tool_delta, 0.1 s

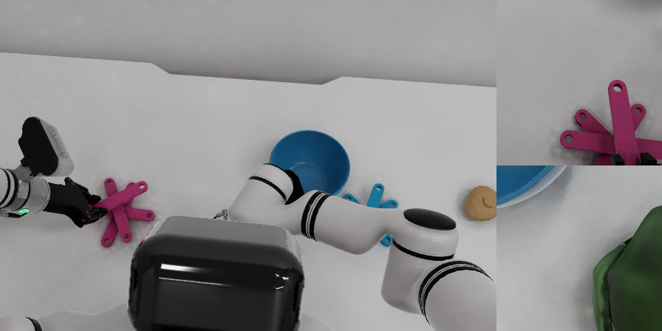R -50 1029 374, -22 97 11, 28 18 -94, 47. L -264 978 442, 43 87 26, 51 0 -86, 21. Camera 1055, 0 88 47, 100 0 0

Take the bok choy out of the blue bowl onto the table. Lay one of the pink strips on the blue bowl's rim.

R499500499500500500515 L500500500500500500488
